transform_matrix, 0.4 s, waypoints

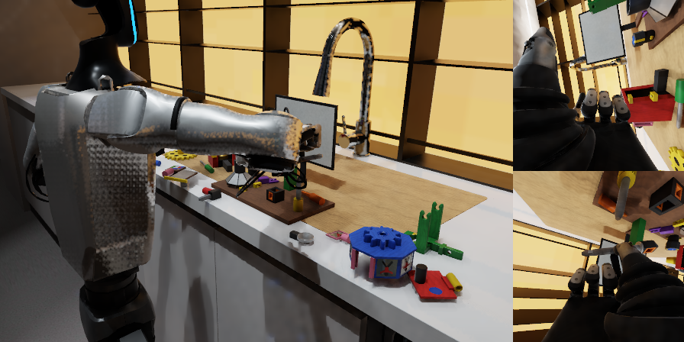R 380 -78 113, 53 27 -81, -76 -29 -59, 6, tips -3 -85 138, -2 -107 139, 3 -82 91, 19 -84 92, 32 -91 85. L 322 199 155, 56 -79 25, 79 60 14, 82, tips -13 51 139, -15 155 138, 6 89 85, 19 95 84, 32 100 78. Camera -221 -670 378, 60 73 -33, 77 -64 0
right matrix: 0.392 -0.755 0.525 0.380 -0.919 -0.288 0.271 -0.078 -0.054 -0.589 -0.806 0.113; gripper: 0.006; thumb: -0.003 -0.085 0.138; index: -0.002 -0.107 0.139; middle: 0.003 -0.082 0.091; ring: 0.019 -0.084 0.092; little: 0.032 -0.091 0.085
left matrix: 0.258 0.790 0.556 0.322 -0.124 0.598 -0.792 0.199 -0.958 0.135 0.252 0.155; gripper: 0.082; thumb: -0.013 0.051 0.139; index: -0.015 0.155 0.138; middle: 0.006 0.089 0.085; ring: 0.019 0.095 0.084; little: 0.032 0.100 0.078

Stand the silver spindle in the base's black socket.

right matrix: 0.513 -0.570 0.642 0.374 -0.818 -0.551 0.164 -0.060 0.260 -0.609 -0.749 0.123; gripper: 0.000; thumb: -0.003 -0.085 0.139
